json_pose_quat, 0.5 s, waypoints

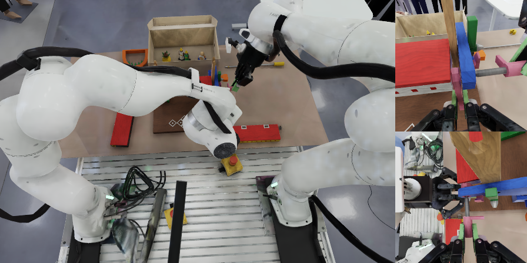R 348 -197 186, -32 44 -84, 94 0 -35, 16. L 344 -113 110, 86 -1 -52, -1 -100 1, 9. Camera -193 -21 939, 43 -2 -90, -7 -100 -1
{"right": {"position": [0.348, -0.197, 0.186], "rotation": [0.278, -0.706, -0.651, -0.033], "gripper": 0.016}, "left": {"position": [0.344, -0.113, 0.110], "rotation": [0.004, 0.871, -0.001, 0.491], "gripper": 0.009}}

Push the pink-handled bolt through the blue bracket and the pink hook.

{"right": {"position": [0.348, -0.184, 0.185], "rotation": [0.284, -0.706, -0.647, -0.037], "gripper": 0.000}, "left": {"rotation": [0.004, 0.871, -0.002, 0.490], "gripper": 0.000}}
